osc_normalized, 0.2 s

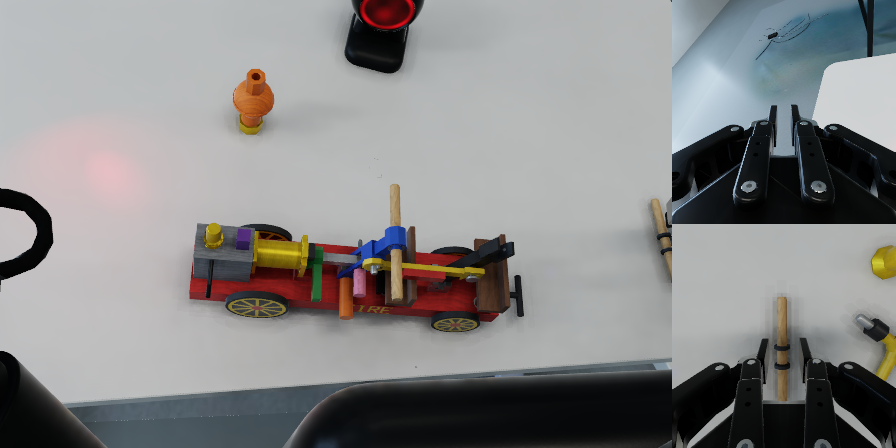R 380 -432 56, 26 -1 -97, -2 -100 1, 29. L 375 494 302, 75 51 -42, 32 -83 -45, 15. Camera 3 197 883, 41 -18 -89, -9 -98 16

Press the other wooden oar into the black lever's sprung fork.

[-0.003, 0.005, -0.006, 0.000, 0.000, 0.005, 0.29, 0.000, 0.000, 0.000, 0.000, 0.000, 0.000, 0.65]
